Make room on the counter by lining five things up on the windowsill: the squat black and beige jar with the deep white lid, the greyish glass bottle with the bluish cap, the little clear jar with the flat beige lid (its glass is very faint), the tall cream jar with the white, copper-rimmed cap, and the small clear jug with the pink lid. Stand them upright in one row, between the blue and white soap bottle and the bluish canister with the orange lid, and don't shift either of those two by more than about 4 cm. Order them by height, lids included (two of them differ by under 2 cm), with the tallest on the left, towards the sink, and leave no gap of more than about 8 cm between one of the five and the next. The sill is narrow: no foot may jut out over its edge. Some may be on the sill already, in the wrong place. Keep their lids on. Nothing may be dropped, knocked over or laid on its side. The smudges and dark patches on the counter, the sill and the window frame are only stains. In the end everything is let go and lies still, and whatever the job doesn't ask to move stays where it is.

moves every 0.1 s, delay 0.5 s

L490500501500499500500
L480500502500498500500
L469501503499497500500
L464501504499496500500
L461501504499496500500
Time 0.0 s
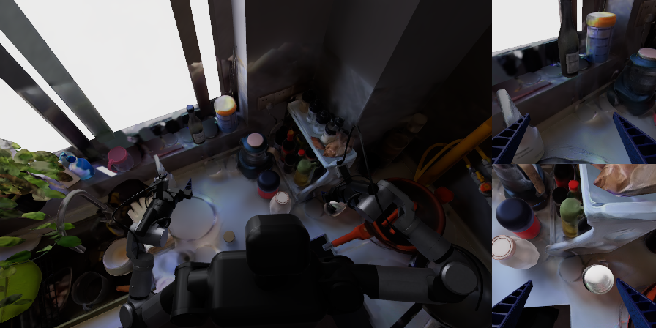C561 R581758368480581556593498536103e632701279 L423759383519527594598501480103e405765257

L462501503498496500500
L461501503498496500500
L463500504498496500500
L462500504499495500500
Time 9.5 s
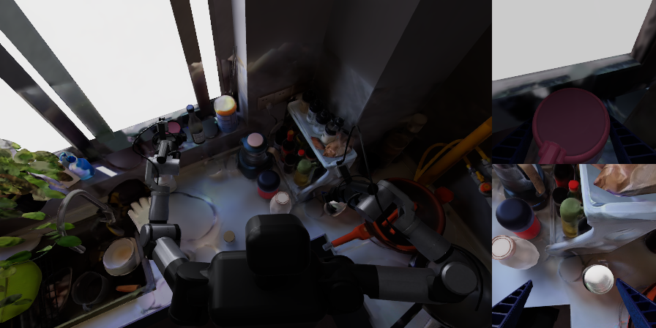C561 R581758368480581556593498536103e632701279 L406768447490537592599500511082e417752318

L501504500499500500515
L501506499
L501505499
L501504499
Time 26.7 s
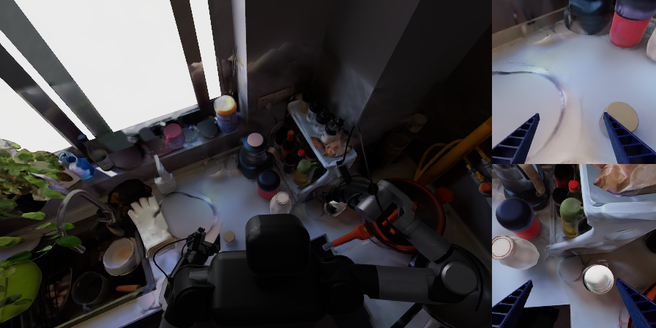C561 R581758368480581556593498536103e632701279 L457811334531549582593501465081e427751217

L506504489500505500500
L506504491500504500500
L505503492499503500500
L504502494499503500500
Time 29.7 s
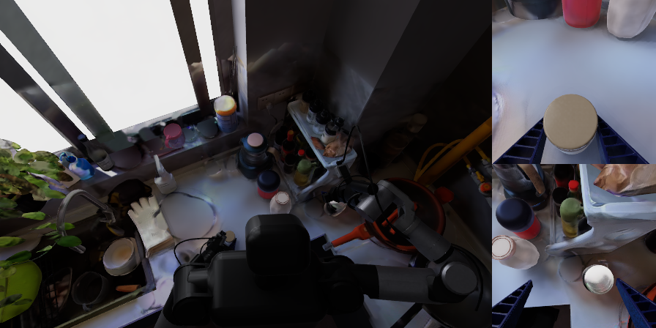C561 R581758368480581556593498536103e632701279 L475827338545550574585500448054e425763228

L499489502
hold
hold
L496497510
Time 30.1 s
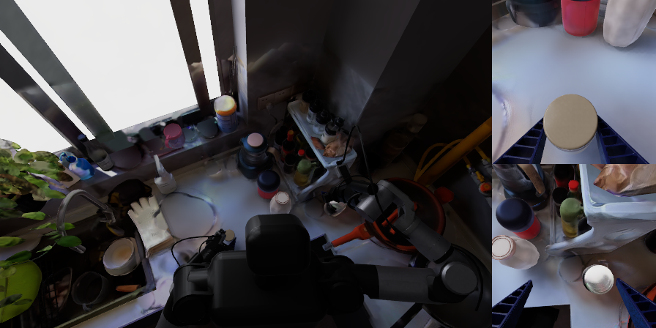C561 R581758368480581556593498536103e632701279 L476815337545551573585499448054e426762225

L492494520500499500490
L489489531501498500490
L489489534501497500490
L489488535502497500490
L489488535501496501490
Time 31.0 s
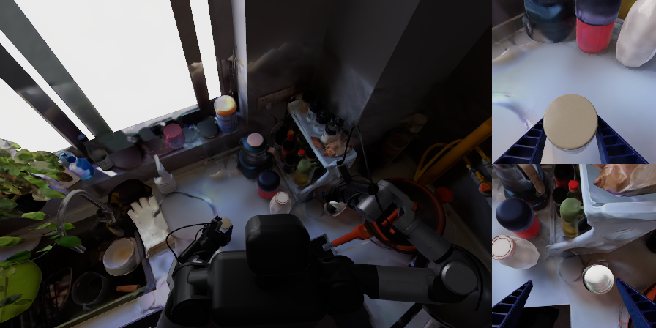C561 R581758368480581556593498536103e632701279 L471809351543550575587499451054e426770235

L492484535501493500490
L491485534501492500490
L491484535501492500490
L491485534501492500490e501505536
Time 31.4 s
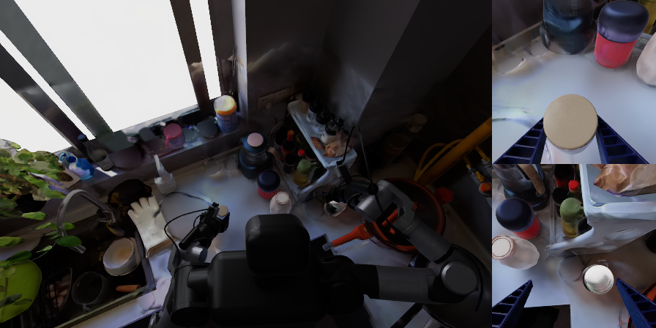C561 R581758368480581556593498536103e632701279 L467805365536551578591500458054e428777247

L490484534501492500490e497502536
L491486533501493500490
L491486533501493500490
L489487533500492500490
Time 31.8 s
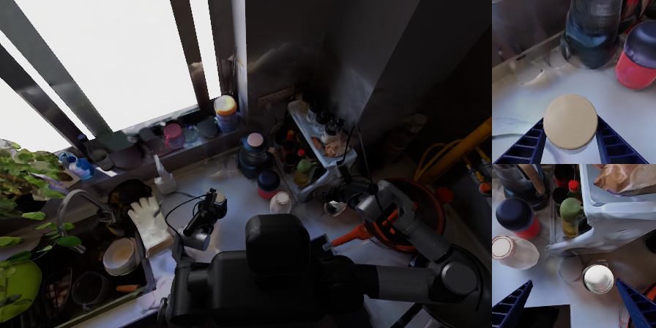C561 R581758368480581556593498536103e632701279 L463800378527551582595500468054e432783261

L488486534501492500490e495493536
L489486533501493500490e492491534
L489487532500494501490
L489487533500494500490
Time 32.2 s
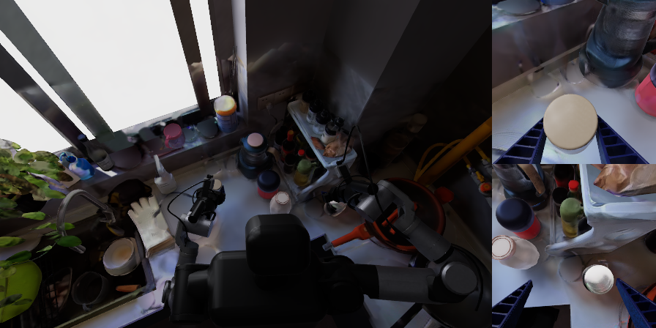C561 R581758368480581556593498536103e632701279 L459794392517551585598500480054e433784276

L487487533501493500490
L487488533501493500490
L488488533500493500490e496484530
L487488533500493500490e495482530
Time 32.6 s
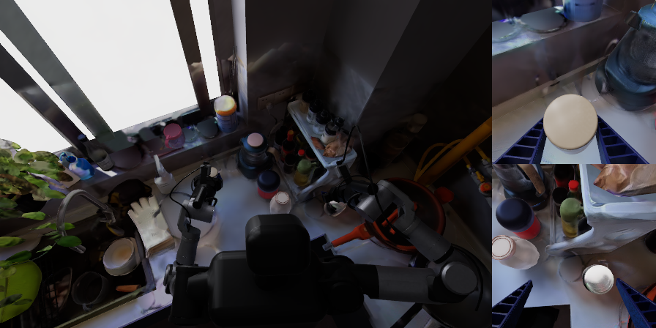C561 R581758368480581556593498536103e632701279 L453789407507551586600500492054e434781291

L486488533501494501490
L487489532501494500490
L486489532500493500490
L487489533500493500490
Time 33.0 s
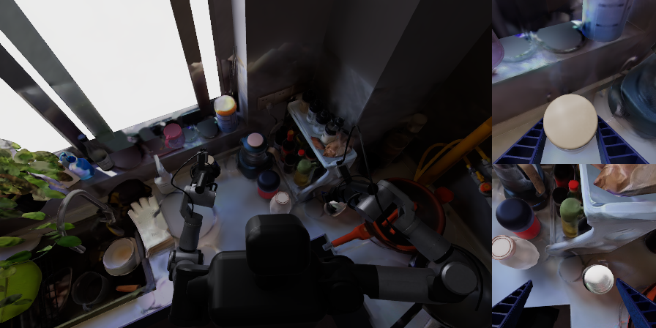C561 R581758368480581556593498536103e632701279 L448785418499551586600499502054e436777302

L487489533501493500490
L486490532500493500490e504474526
L486492532500493500490e505470527
L485491532500493500490
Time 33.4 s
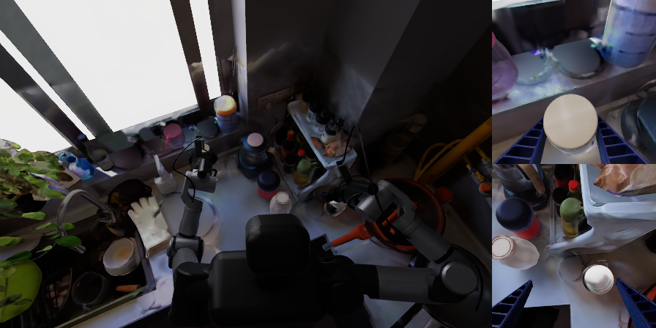C561 R581758368480581556593498536103e632701279 L442781431490550586599500511054e436769314

L488494528500493500490
L492495519500495500490
L495503514500495500490
L494507513500493500490
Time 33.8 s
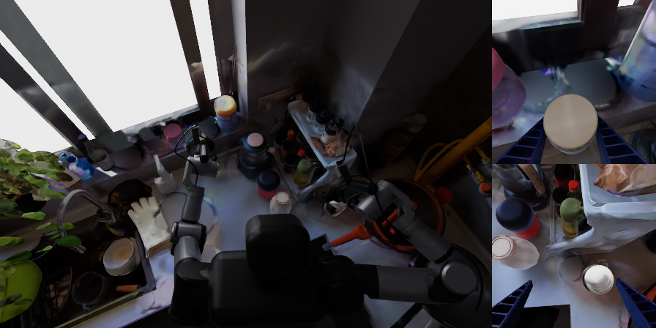C561 R581758368480581556593498536103e632701279 L436777446480550584597500523054e441758326

L496508511499494500490
L498504508500496500490
L500505503
L502506501
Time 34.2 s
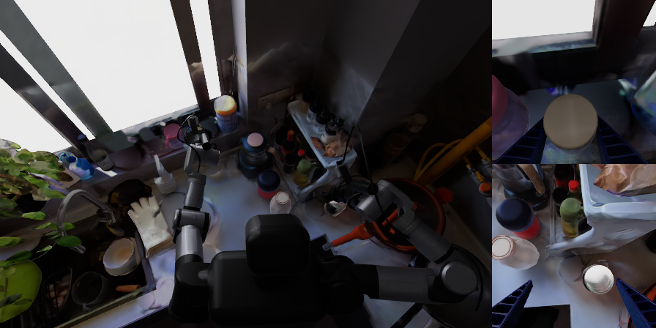C561 R581758368480581556593498536103e632701279 L432777454474550583595500530054e444749332

L501506501
L500507500
L501507500
L501505501
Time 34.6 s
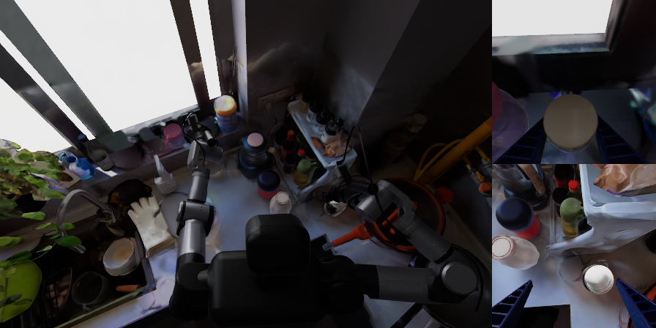C561 R581758368480581556593498536103e632701279 L431780457469550581593499537054e448743335

L501504500
L501501501
L502499501500501501519
L501499501500501501519
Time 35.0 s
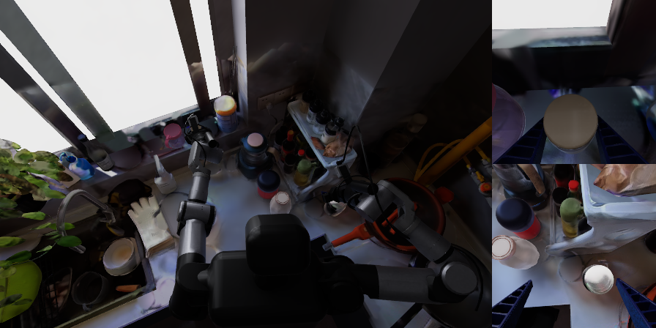C561 R581758368480581556593498536103e632701279 L431783457469550581593499537054e449743336

L501498501501500500515
hold
hold
hold
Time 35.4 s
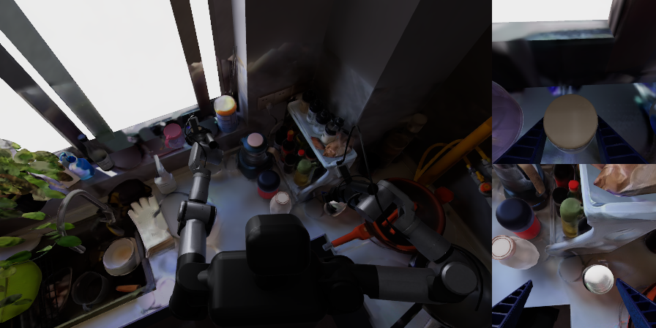C561 R581758368480581556593498536103e632701279 L431784457469550580593500536063e449743336

hold
hold
hold
hold
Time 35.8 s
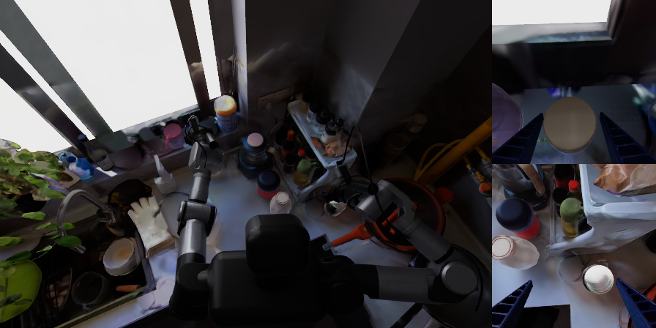C561 R581758368480581556593498536103e632701279 L431783457469550581593500536071e449745335

hold
L504495492
L507490484
L511485478500501500500
L512482474500502500500
L519488474502507500500
L523495474503510500500
L523500473502511500500e479524476
L524500474503510500500e480519477
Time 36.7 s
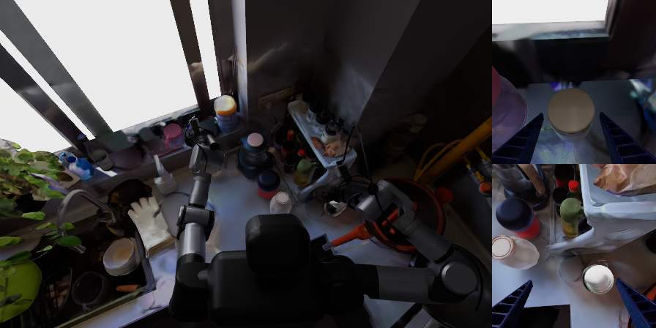C561 R581758368480581556593498536103e632701279 L433780451468551580593501537071e446752331

L523502475503509502500
L525504475502510501500
L524503474502510500506
L524504474503509500506
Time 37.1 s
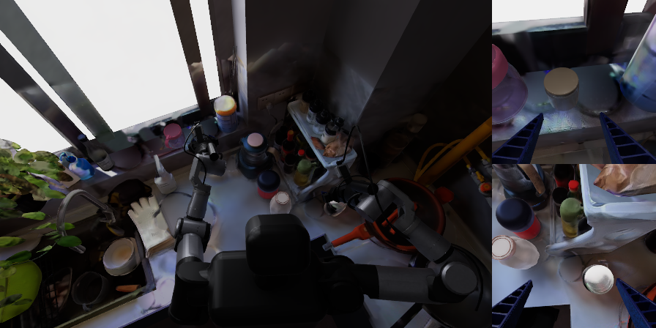C561 R581758368480581556593498536103e632701279 L442778440479549585597499525071e442763322

L524504474503509501500
L524504474502509501500
L524503474502510500500
L524503475503510500500
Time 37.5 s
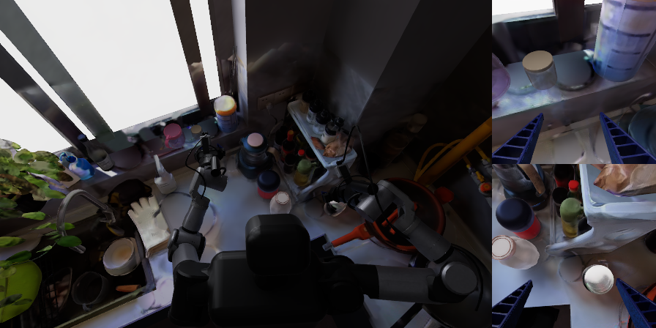C561 R581758368480581556593498536103e632701279 L452779429491545589599500511073e436770313

L523503474503510500506
L525504473502510500506
L524503473502510500500
L524503473502510500500
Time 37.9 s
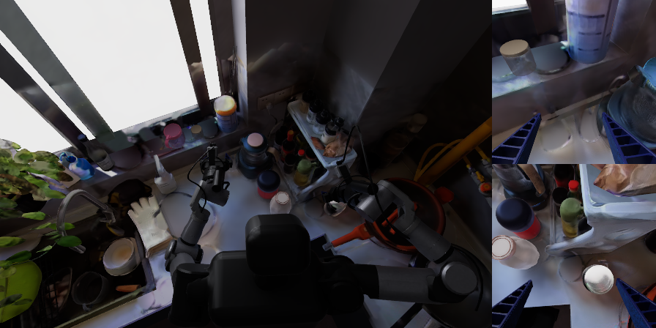C561 R581758368480581556593498536103e632701279 L463781419503542591600500497076e433775304

L523503473502510500500
L524503473502510500500
L523502473502510499506
L524502473502510499506
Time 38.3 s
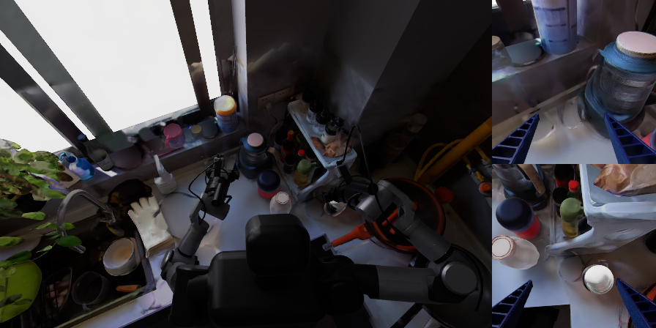C561 R581758368480581556593498536103e632701279 L473782408516539591598500483082e430778294

L523503473502510500500
L524503473502510500500
L524502473502510499500
L524502473501510499500
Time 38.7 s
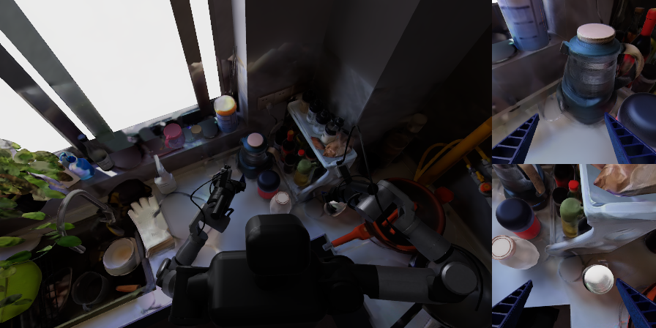C561 R581758368480581556593498536103e632701279 L483783396530536589595500469084e427780286

L523503473501509499500
L524502473502509499500e498500485
L524503472502509499500
L524503473501509499500
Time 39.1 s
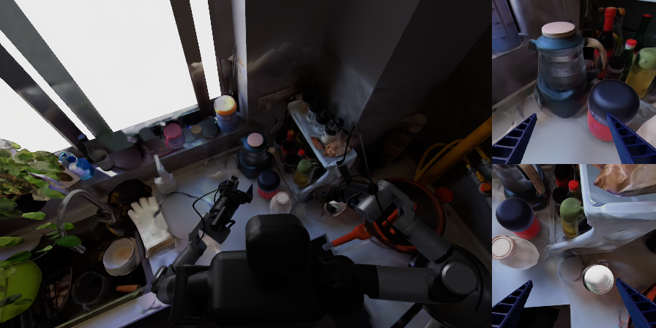C561 R581758368480581556593498536103e632701279 L494783384544532584589500454087e423779279

L524503473501509499500
L522502475501508499500
L514502484501505500500
L511501488501505500500
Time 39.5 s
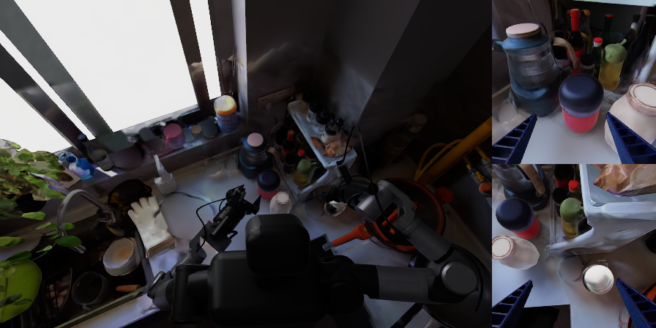C561 R581758368480581556593498536103e632701279 L503784374554529579583500444087e422779274

L511501487501505500500
L510501488500504500500
L508501490500503500500
L507501492501503500500
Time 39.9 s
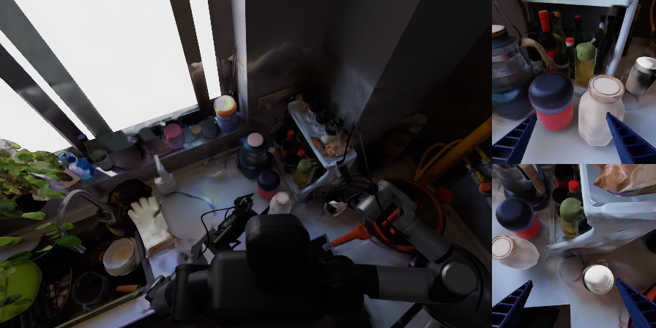C561 R581758368480581556593498536103e632701279 L512785364563527573576500435087e421779270

L504501495
L502502497
L503502496500501500500
L505501494500502500500
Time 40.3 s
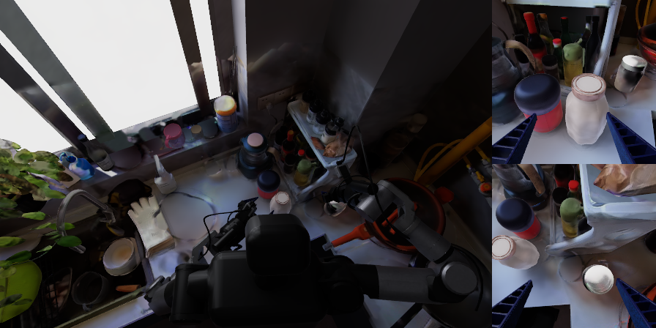C561 R581758368480581556593498536103e632701279 L516785360567527570572500431087e420778270

L505501494500502500500
L504501495
L501501498
hold
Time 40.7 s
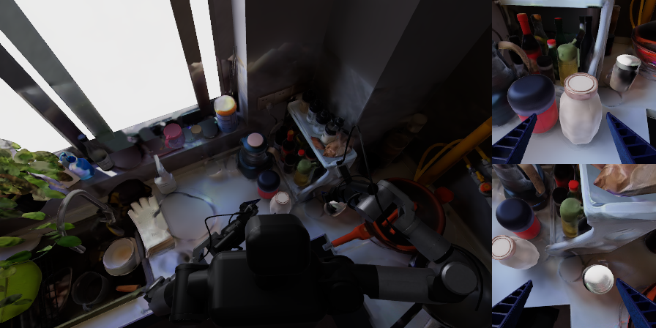C561 R581758368480581556593498536103e632701279 L518785358568526568571500429087e420778269

hold
hold
L508503507
L516506514
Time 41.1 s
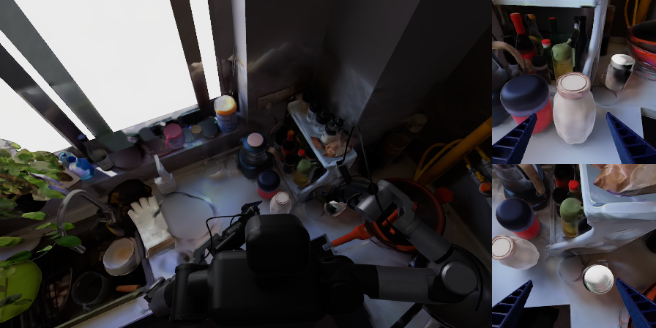C561 R581758368480581556593498536103e632701279 L519785356569526567570500428087e421779269

L522508520
L524510523
L524509523
L522509521
L517507517
L513506513
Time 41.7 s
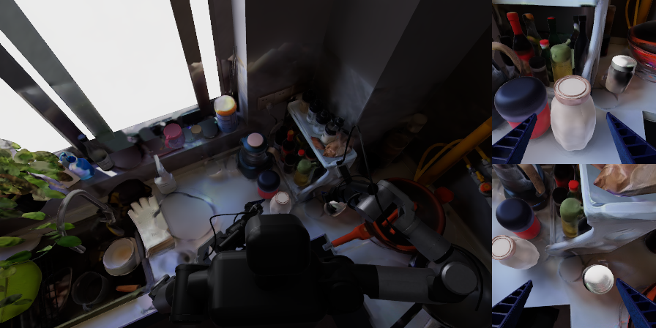C561 R581758368480581556593498536103e632701279 L524787361569526567570500428087e426781273

L508503508
L504501504
L502500502500501500460
L501500501500501500460
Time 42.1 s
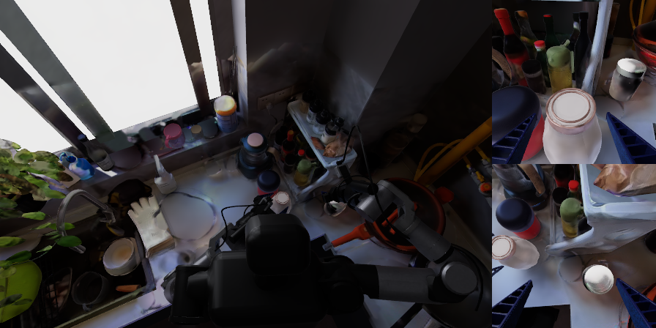C561 R581758368480581556593498536103e632701279 L533791369569526567570500428087e434784280

L500500501501501500464
L500501500500500500477
L500501500500500501477
L500500500500500501477
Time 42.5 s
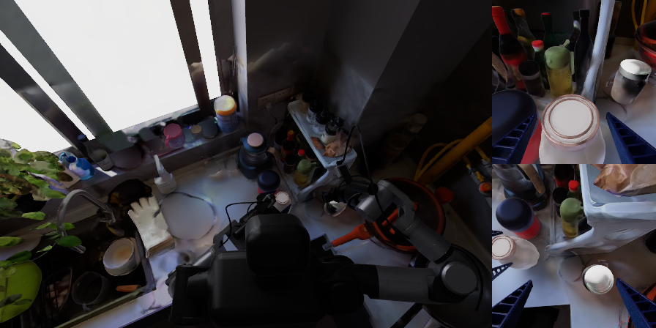C561 R581758368480581556593498536103e632701279 L535791371570526567569499428074e437784283

L500490500
L500479500
L500462501
L501445503503500498490
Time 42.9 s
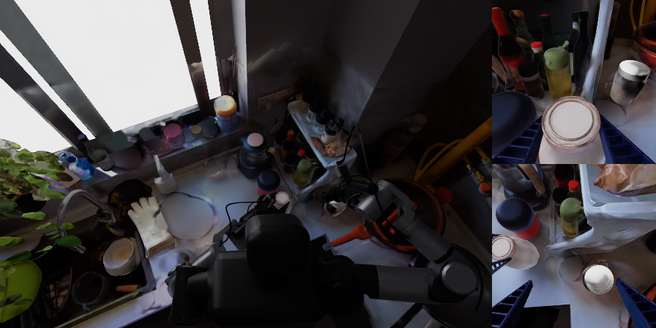C561 R581758368480581556593498536103e632701279 L535791371570526567569500428062e436784284

L502458503503500497490
L502479502503500497490
L500494501
L500494501e498498503
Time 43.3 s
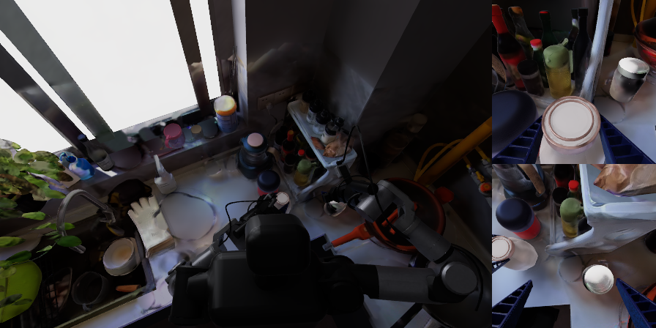C561 R581758368480581556593498536103e632701279 L535785371569530566569500428062e437783287

L501494501e498498504
L501493501
L501495500
L501496500
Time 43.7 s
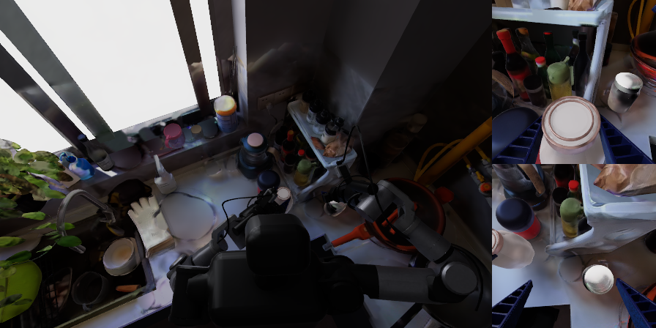C561 R581758368480581556593498536103e632701279 L535778371569527567569500428062e438783290

L500497500
hold
hold
hold
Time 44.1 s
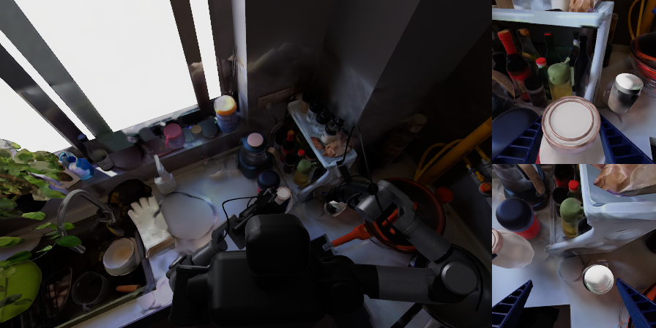C561 R581758368480581556593498536103e632701279 L535777371570526567569500428062e437782290

hold
L491496502
L481491504500499500490
L472486507500496500490
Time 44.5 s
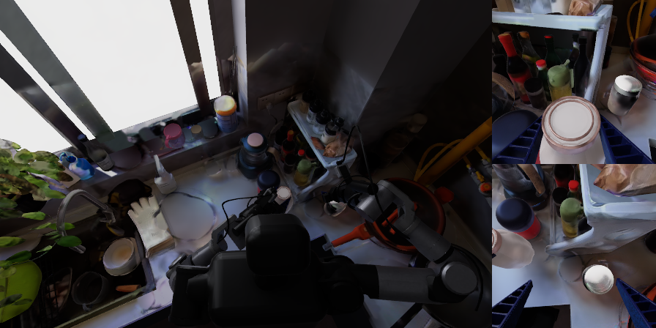C561 R581758368480581556593498536103e632701279 L535777371570526567569500428062e436782291

L469485507500496500490
L467485507500497500490
L465486508500496501490
L466485508500496501490
L466484507500496500490
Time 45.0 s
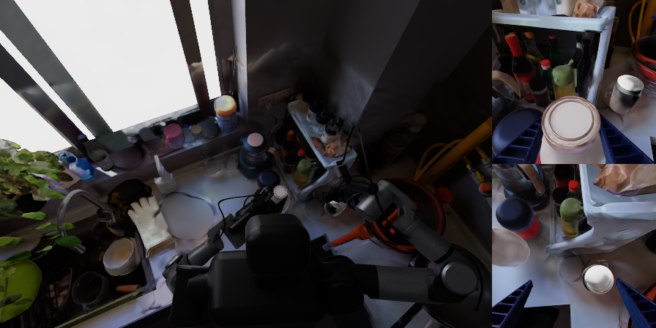C561 R581758368480581556593498536103e632701279 L529774373568526568571500429062e432780291

L465485508500495500490
L466485508500495500490
L466486508500496500490
L465485508500496500490
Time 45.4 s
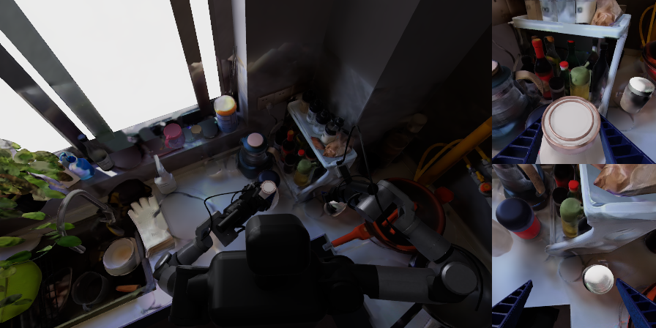C561 R581758368480581556593498536103e632701279 L514767375565526571574500432062e422776291

L464485508500495500490
L465485508501495500490
L465486508501495501490
L465486508500495501490
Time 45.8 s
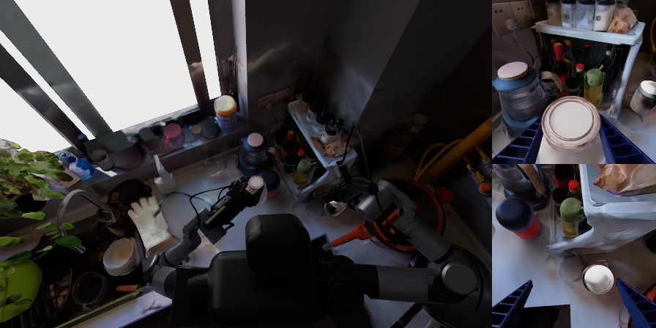C561 R581758368480581556593498536103e632701279 L501760378561526574577499436062e414770290

L465484508500495500490
L464484509500495500490
L464486509500495500490
L463486509500495500490e490488491
